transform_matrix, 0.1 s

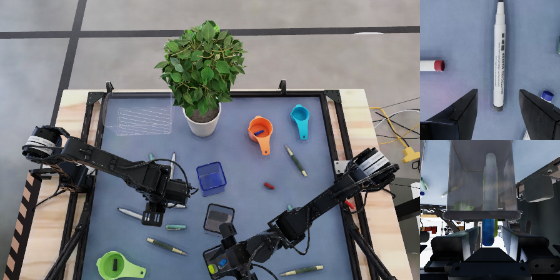R -265 4 115, -35 82 -45, -92 -39 0, 38. L -64 181 60, 1 0 -100, -99 12 -1, 35. Camera -295 29 1035, 41 -1 -91, -1 -100 1
right matrix: 0.173 -0.921 -0.348 -0.265 -0.420 -0.389 0.820 0.004 -0.891 0.004 -0.455 0.115; gripper: 0.038
left matrix: -0.116 -0.993 0.009 -0.064 -0.993 0.116 -0.002 0.181 0.001 -0.009 -1.000 0.060; gripper: 0.035

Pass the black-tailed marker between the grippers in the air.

right matrix: 0.173 -0.921 -0.349 -0.265 -0.420 -0.389 0.820 0.004 -0.891 0.005 -0.454 0.115
left matrix: -0.123 -0.992 0.006 -0.064 -0.992 0.123 -0.002 0.181 0.001 -0.006 -1.000 0.040; gripper: 0.034
